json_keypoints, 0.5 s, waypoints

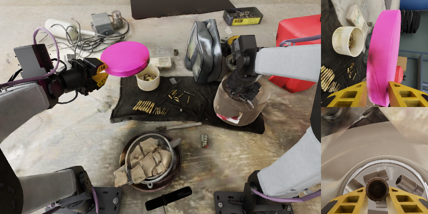R 356 -259 63, 38 -29 -88, -66 -75 -4, 19. L 334 202 182, 74 -59 -32, 26 -18 95, 24. Camera -82 3 548, 60 4 -80, 4 -100 -2
{"right": {"points": [309.9, -224.6, 168.0, 368.8, -244.5, 63.5, 342.7, -273.9, 61.8]}, "left": {"points": [245.7, 273.7, 219.9, 340.1, 198.4, 202.6, 328.7, 206.4, 161.2]}}

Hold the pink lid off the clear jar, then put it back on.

{"right": {"points": [305.0, -228.0, 161.2, 364.6, -247.9, 55.7, 329.1, -285.8, 55.6]}, "left": {"points": [244.5, 275.9, 225.8, 335.0, 201.5, 198.1, 330.1, 205.3, 179.1]}}
